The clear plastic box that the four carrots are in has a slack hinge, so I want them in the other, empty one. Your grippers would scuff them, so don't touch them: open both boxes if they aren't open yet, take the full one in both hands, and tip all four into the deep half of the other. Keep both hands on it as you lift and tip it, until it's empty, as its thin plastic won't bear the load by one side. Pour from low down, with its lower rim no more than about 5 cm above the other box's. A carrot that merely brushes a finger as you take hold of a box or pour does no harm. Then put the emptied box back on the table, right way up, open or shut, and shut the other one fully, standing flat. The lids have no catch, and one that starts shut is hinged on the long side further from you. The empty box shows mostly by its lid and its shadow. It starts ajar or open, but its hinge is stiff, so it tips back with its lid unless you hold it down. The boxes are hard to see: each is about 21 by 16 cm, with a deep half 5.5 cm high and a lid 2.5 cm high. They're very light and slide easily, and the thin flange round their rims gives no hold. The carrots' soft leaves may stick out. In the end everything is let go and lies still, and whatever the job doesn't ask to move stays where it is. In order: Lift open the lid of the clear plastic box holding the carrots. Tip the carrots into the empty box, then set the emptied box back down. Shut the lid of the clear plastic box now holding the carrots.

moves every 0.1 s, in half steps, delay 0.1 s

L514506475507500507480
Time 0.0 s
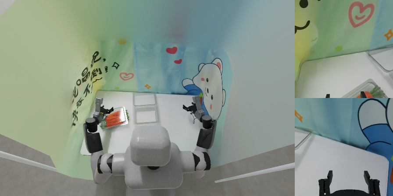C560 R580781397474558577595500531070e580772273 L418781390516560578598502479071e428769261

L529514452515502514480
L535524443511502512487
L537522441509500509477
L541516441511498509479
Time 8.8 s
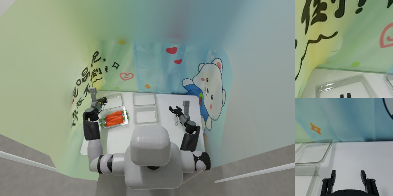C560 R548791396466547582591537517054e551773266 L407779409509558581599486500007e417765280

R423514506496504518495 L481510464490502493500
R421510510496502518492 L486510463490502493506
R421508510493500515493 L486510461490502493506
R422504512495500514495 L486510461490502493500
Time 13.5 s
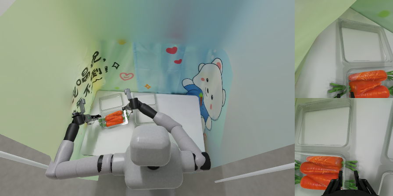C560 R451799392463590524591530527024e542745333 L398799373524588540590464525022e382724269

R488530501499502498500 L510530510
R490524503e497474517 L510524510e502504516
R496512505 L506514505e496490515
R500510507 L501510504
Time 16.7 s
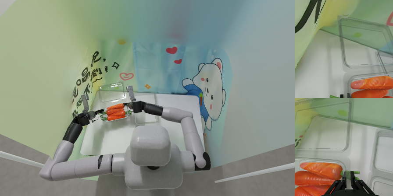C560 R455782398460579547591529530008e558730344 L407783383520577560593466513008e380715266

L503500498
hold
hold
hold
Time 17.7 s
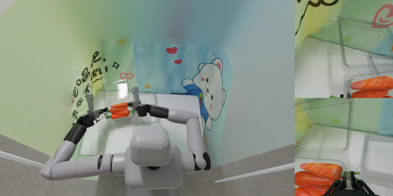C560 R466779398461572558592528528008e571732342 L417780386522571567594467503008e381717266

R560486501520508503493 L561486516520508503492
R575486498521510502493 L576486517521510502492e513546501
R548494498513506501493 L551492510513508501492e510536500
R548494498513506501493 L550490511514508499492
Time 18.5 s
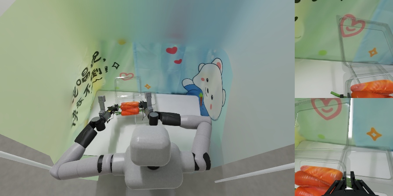C560 R490773399467551580594523524008e590734335 L440775393529551581595473483008e385731268

R574496506520512500493 L576494527520512498492
R547500503512506499493 L551498515512508496492
R545500504512506499493 L550498518515508497492e528544512
R556494509520508500493 L560494528520510498492e534554517
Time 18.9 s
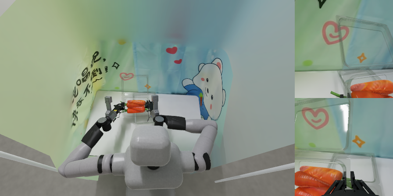C560 R501771400472540587596521521008e598736329 L451773398534540585593476474008e390741271

R569498510522510499493e538516460 L572498532519510496492
R542502504512506499493e522518469 L547500518512506496492
R543502501514508499493 L547502518516508498492
R548494502522508499493 L554496523523510498492
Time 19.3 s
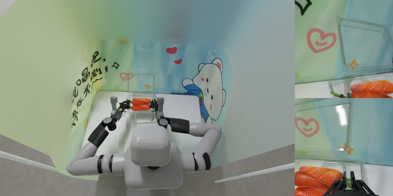C560 R511770402478528593597518518008e603738324 L461772403540528587591479465008e396749275

R553502501520508498493 L557504521519508496492
R532500497525506497493e508526470 L538502512525506497492
R519498492532504497493e498538470 L524500502532504497492
R505506484532502497493 L511508492534502495492
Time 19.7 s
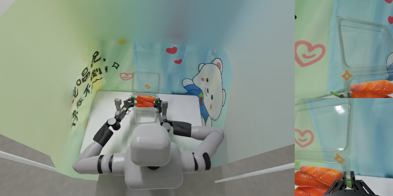C560 R519767402483508598598513516008e605741319 L469769406544509589589486458008e402754277

R496508481534500495493 L502510486534502495492
R493508480531500495493 L497510485530500498492
R492508481528500495493e480550462 L497512485528500497492e533528488
R493506483526500496493e482552454 L498510487525500497492e536528491
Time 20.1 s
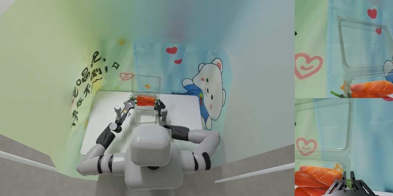C560 R518766399483484597598505518008e602748316 L468768404544485589589493455008e406759275

R496508481523500498493 L499510486523500498492
R495508486512500499493 L501508492514500499492
R493506490510500497493e486528471 L500508493512500499492
R493502487518500497493e483536463 L499504491519500499492
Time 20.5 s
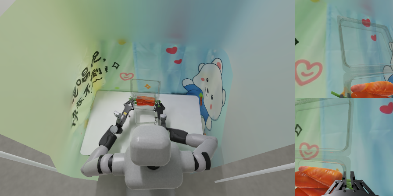C560 R518765397482472594598501519008e599754310 L468768402543473586589497454008e411762274

R496508488514500499493 L501508492516502501492
R496510488513500498493 L501508492516500501492
R495502486518500497493e476528470 L500502490520500500492
R495506489515500497493e477532462 L503508493514500499492
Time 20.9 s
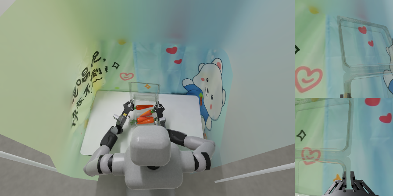C560 R517765394481460590598497519008e596759305 L467768400543461582589503455008e414764276

R500512493 L505512496
R498510497 L504508499
R498504497 L504504499
R496502498 L503504498
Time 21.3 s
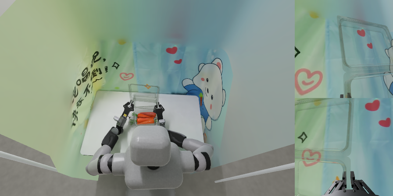C560 R517766394482458589598497518008e594762302 L467769399543460581589503455008e416765277

R496502498 L503504498
R498502497 L503504498
L503502500
hold
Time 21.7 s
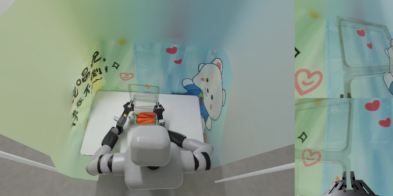C560 R517766394482458589598496518008e595761302 L467769399543460581589504455008e415764276

hold
R500494507484498502493 L504494505484502502492
R502486513468498503493 L507486510468500503492
R501472512465498506493 L506472505464500504492
R502472513465498506493e530488483 L506472505465502503492
R493476510465496506493e518494484 L496476501465500503492
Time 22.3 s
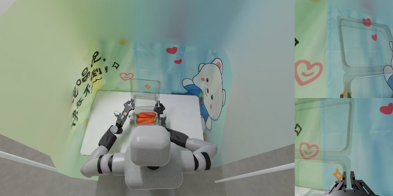C560 R518764397483482597598503518008e599758301 L468768402543483589589494455008e408760273

R486482508463496507493 L489480495464500504492
R464486504465492506493 L468484486465496503492
R447486501466490505493 L450484479465492503492e457456472
R436492500465488506493 L440490475465490503492e459454468
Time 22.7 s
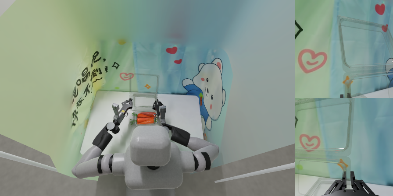C560 R512764398479509597597511520008e599758302 L462767401540509591591485461008e399752269

R430492499465488506493 L436490472467490502492
R427494498465488503493 L433492472466490500492
R426496497467488502493e432524525 L433494472466490500492
R453492500481492501493e451520508 L460492482481494501492
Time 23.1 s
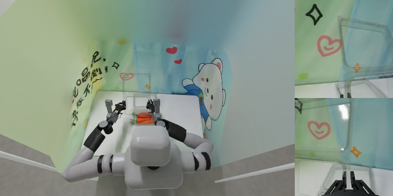C560 R499765398471533590595517524008e591760308 L448767395533533589594476474008e392742265

R453502500481494504493 L458500483483494500492
R437518498472492503493 L445514478474492499492
R440508502477492502493 L448504483478494501492
R439508504480492500493 L448504486480494500492e492482489
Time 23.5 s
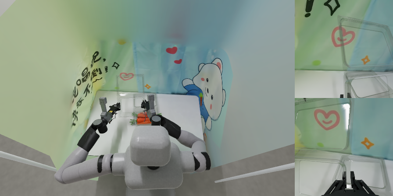C560 R488767397467546582594522526008e579763312 L439769392528545585595474483008e388735262

R434514504477490499493e424508518 L441512483476492498492e496486488
R431514503477490499493e420506516 L438514483476490495492
R428518500476490500493 L438514483478490496492
R426520499474490499493 L436516482476490498492
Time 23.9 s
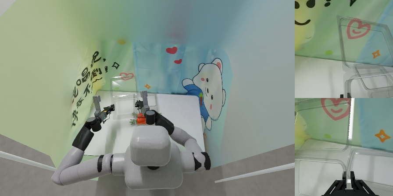C560 R476772398463559571593524528008e566763316 L426773388524559577595469494008e386732261

R426516499474490499493 L436514482478490496492
R429522497474490499493 L440518482476492495492
R432530495473492497493 L442526481476492495492
R442530495478494496493 L451526484479492495492
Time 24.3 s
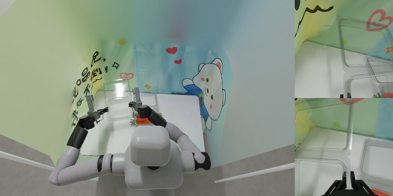C560 R462778397460572557592527530008e554759322 L414779384521571567594467505008e385728261

R451538494479494498493e471464535 L460536482479494495492
R455550493476494498493e481462538 L466546483476496495492
R468544496482494496493 L475542486480496492492e495496521
R469546495482496496493 L478544486481496494492e498500521
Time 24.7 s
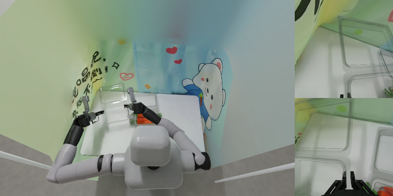C560 R454787395460581544591529529008e547753327 L406788381521579557593466514008e384726264

R469558491478496494493e470464524 L478554484478496494492
R471550491479496495493e478462528 L479546485481496494492
R478544496485498496493 L484540492485498493492
R479552495485498496493 L487546492483498493492
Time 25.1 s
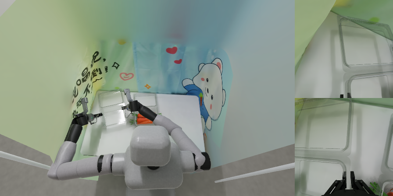C560 R448798393462587531591530527008e542746332 L401798377522586546591466521008e384727268

R489550498486498495493 L496548495485498493492
R500538507491498494493 L506538505493498493492e505514524
R503518508498500497516 L509516506498500494515e501500514
R503498510503500498516 L507498507501500494515
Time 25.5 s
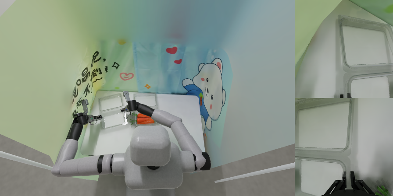C560 R447807393464590524592530526010e541736339 L400807376524589540590465524009e385730272

R498496501500500500513 L504496502499498498513
L498494504
L498494504
L498494504
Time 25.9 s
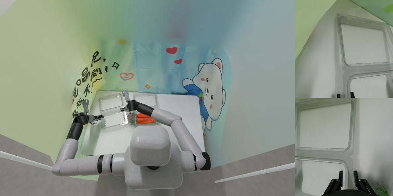C560 R446807393463590524592530526023e541734340 L401807376524589539590464525022e384730272

L498494504
R510482497 L494476495
R516464491 L488462487
R519444489 L478446476
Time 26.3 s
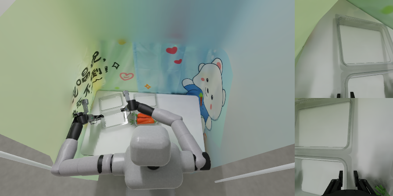C560 R448804391464590523592529526023e543733340 L400803375525588540590463525022e383725271

R524434485 L476440470e469376485
R515456494 L483462480e479406495
R504482502 L489494485496504505500
L500508493
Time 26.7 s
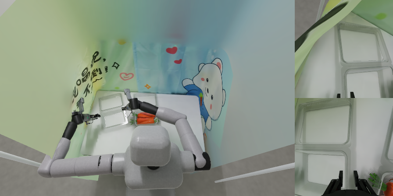C560 R451796390464590524592530526023e549733342 L398795372525588540590464525022e380712270

L498504497
hold
hold
hold
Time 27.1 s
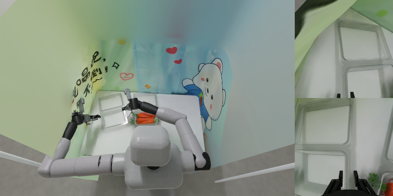C560 R451796390464590524592530526023e550733342 L398796371525589539590464524022e380712269

hold
R528496512504504499500 L507500503502498503508
R555494525509510499500 L515502504504498502508
R568494532510512500500 L524504500504500502505
R565498529508510501500 L516502498502498503516
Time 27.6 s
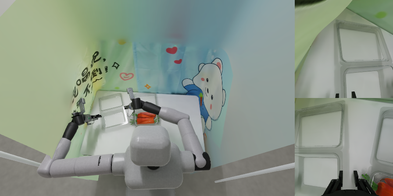C560 R459794394465589530593529523023e556733342 L399796373523588542590465525029e379711269

R568500530507510500500 L511502495501500502515
R568500530506510501500 L504500495501500502510
R567502531506510501500 L503500493501500502513
R568506532504508502500 L505498494501498502511
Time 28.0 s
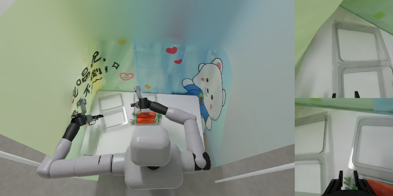C560 R473794401467587537594528517023e567735342 L400795372521588543591466525046e380711268

R565506529503508500500 L505500494500498500508
R569508531503508500500 L505496494500500500511
R565508529501508502500 L503494493500502500510
R568512530501508502500 L504492495499500498506
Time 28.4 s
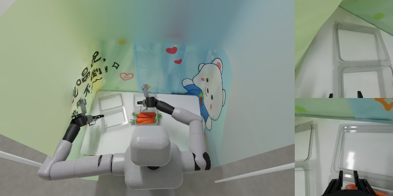C560 R486795407468586540595529513023e576735340 L401794371520588544591467525061e380713266

R565512529500508503500 L502490496499500498507
R568514530497508502500 L502488496499502498506
R568514530497508502500 L501488494498502497505
R568514530497508502500 L502486496
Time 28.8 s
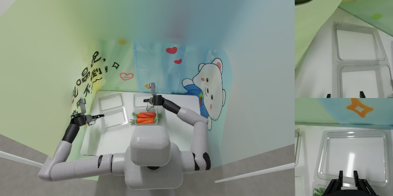C560 R498797413468585541595531508023e583735338 L401791371522588543591466524068e380714265

R569516527495506504500 L502486499498500497500
R563516526495506504500 L502486499
R544512517497504502500 L499490498
R534510513495504504500 L501490502499500498500e497486507
